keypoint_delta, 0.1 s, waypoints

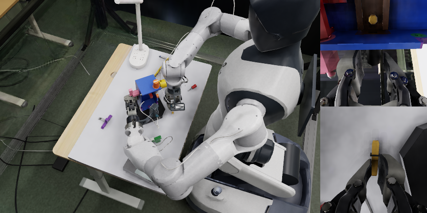R 67 1219 780, 2 97 -24, -100 0 -5, 9. L -135 1072 735, -14 -1 99, 0 100 1, 31. Camera 1244, 0 84 54, 100 0 0

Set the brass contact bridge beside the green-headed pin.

R500481502489501499507500500 L500499500500507499499498499
